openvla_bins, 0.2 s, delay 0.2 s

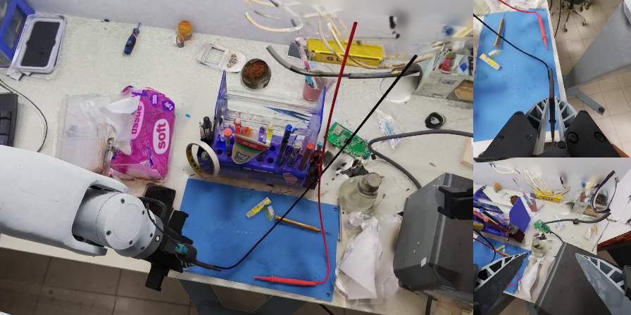R 345 45 551, -3 -19 98, 100 -7 2, 82. L -92 206 723, 42 46 78, -29 88 -37, 9. Camera 790, 0 -39 -92

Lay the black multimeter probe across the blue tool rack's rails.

128 128 128 128 128 128 254 120 100 126 136 116 111 15
